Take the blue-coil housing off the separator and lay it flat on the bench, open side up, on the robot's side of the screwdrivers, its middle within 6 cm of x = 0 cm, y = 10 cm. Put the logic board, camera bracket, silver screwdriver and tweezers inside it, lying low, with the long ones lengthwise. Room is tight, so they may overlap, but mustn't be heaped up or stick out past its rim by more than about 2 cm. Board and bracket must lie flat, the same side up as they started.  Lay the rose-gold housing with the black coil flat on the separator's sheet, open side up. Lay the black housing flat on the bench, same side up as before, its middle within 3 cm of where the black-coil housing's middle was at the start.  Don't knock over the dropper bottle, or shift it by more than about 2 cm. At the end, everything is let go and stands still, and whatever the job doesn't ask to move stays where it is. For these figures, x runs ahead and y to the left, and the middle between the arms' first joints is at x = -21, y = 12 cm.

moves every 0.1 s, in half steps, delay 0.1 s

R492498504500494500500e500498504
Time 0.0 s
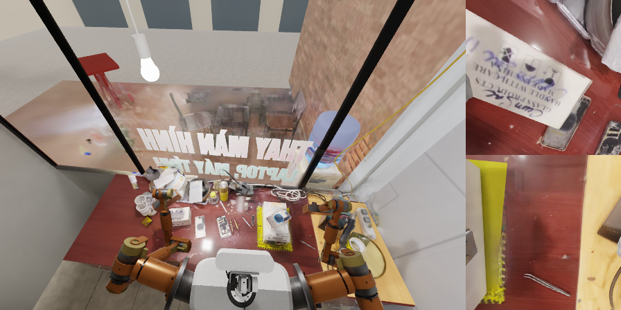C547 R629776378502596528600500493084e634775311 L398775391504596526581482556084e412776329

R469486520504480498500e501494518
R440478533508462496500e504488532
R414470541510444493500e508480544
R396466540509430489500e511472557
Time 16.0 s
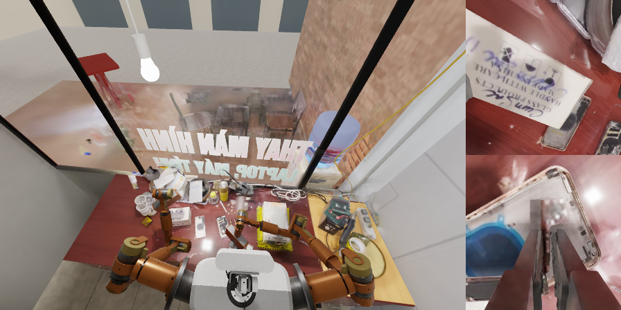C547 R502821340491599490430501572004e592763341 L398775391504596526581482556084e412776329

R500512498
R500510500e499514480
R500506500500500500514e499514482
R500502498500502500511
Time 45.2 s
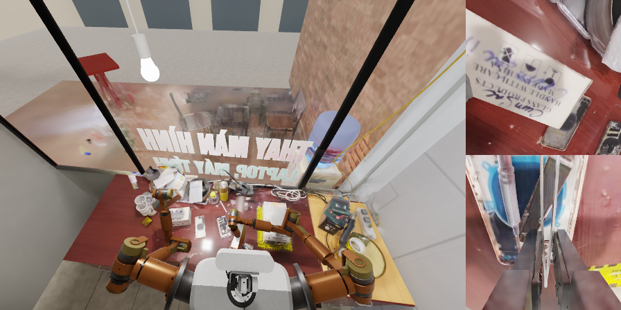C547 R517815339525597491531501595005e582757344 L398775391504596526581482556084e412776329

R498528498e500528468
R500528498e500534462
R500520496
R502512500
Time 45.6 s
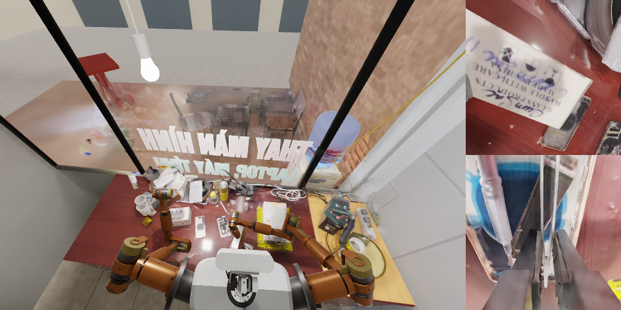C547 R518821339525596491531500595005e582760340 L398775391504596526581482556084e412776329

R500510500
R500506500500500500514e499514482
R500502500500500500509e499512484
hold
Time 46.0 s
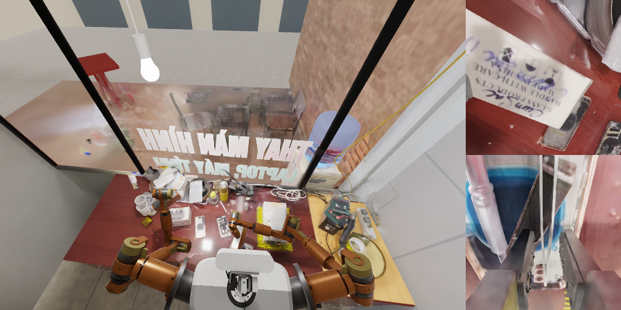C547 R517822340525597492531500595016e582762338 L398775391504596526581482556084e412776329

hold
hold
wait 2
R518460503502506502500
R534420504504510504500
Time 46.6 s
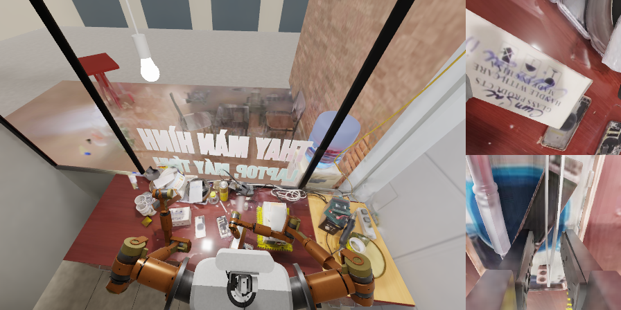C547 R518819338524597491532501595014e584762338 L398775391504596526581482556084e412776329

R556414507504514506500
R571422510506520508500
R577426512506522508500
R577426512506520508500
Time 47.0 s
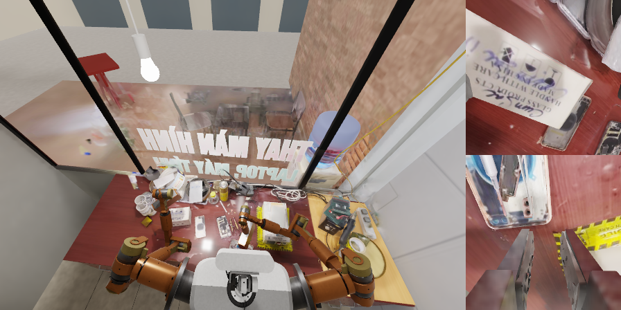C547 R533799341518598494546498589014e595762342 L398775391504596526581482556084e412776329

R577424512508522506500
R575424512508522506500
R575426512508520508500
R577426512506520508500
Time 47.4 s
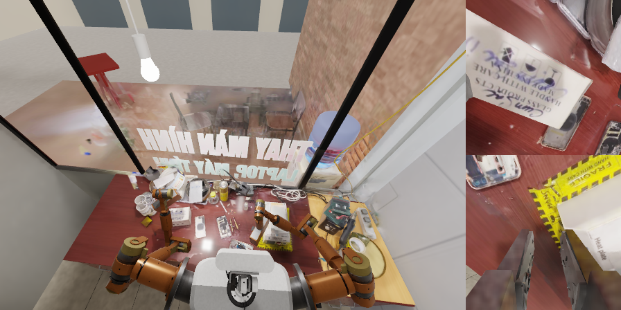C547 R547785343513599497558495581014e604762343 L398775391504596526581482556084e412776329

R577424510506522508500
R542456506504512504500
R512490503
hold
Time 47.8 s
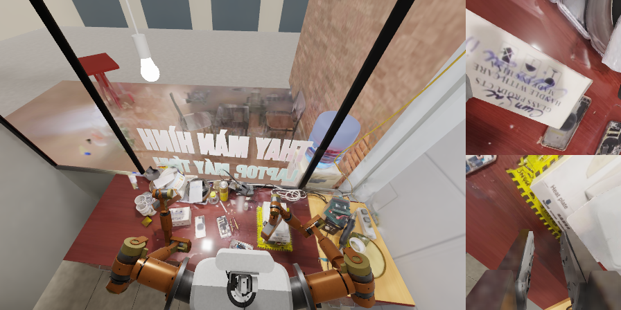C547 R557775345509600499566495575014e611761344 L398775391504596526581482556084e412776329

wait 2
R512502505500506504500e518504495
R547506522497516510500e563510483
R596510539495530516500e620514464
R643510550499542518500e669508441
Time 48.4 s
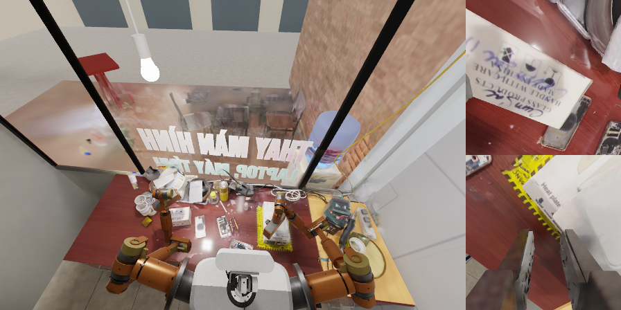C547 R566776349502600496574502567014e625762338 L398775391504596526581482556084e412776329

R683500554505548518500e698492419
R707482549513548513500e707470401
R712464537518544505500e695448395
R694450526522534499500e665434401
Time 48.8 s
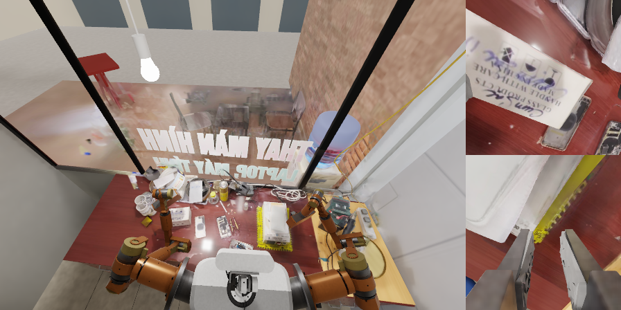C547 R611771360491599508593505537014e663756321 L398775391504596526581482556084e412776329

R653448514520524495500e624436419
R592464505512514495500e573454450
R536484500504504498500e529480480
R508496500
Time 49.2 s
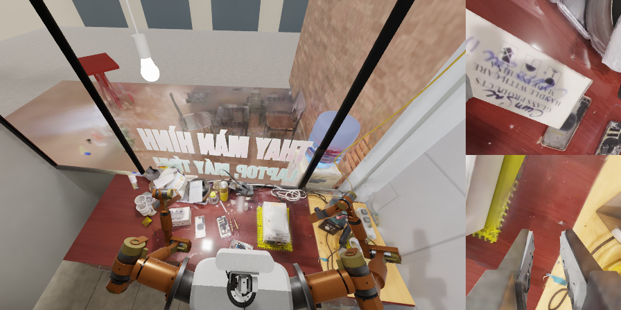C547 R628765362495599516596500529014e680748311 L398775391504596526581482556084e412776329

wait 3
L502498502e498500500
L503490510504500504500e494498504
L507480522508500506500e486498507
L512474529513500509500e479496511
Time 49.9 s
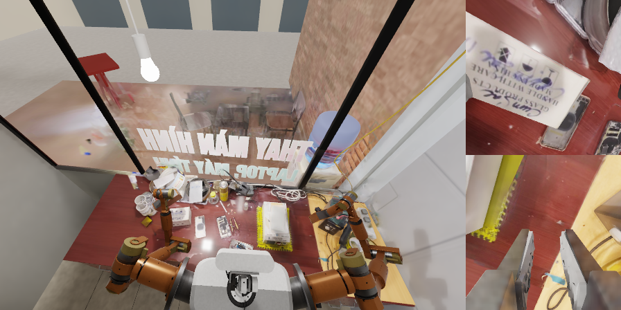C547 R628765361495599516596500529014e681748310 L399774393502596528581482556084e410776330

L518466535515502511500e473494513
L526460539517502513500e469492518
L534458542521502513500e463490520
L546458542523504513500e459488520
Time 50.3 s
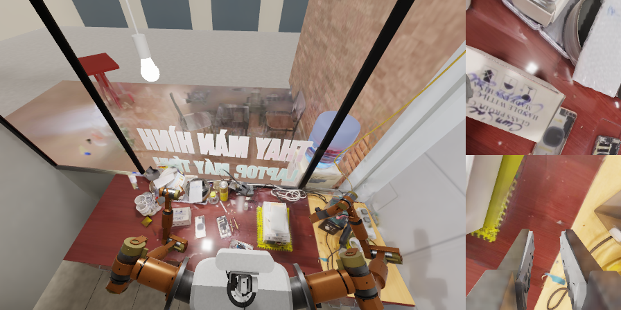C547 R628765361495599516596500529014e681748310 L407764402493590543583482552084e403774334

L556462537523506515500e457486522
L564468531523510515500e455484522
L573478522521512513500e453482523
L579492512519512513500e453480523
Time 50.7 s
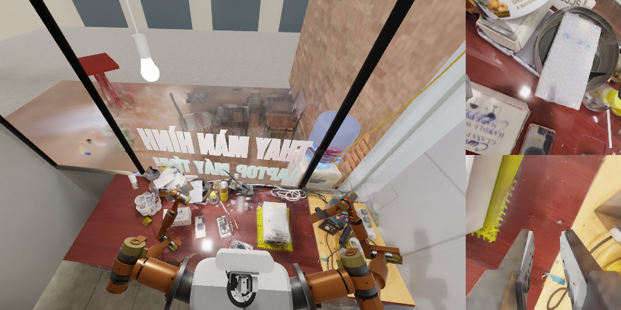C547 R628765361495599516596500529014e681748310 L421758408488581557588482544084e394771339

L582508500519514511500e451480519
L583526488515516509500e451480517
L579544476511516509500e453478517
L570562464507516510500e455478514
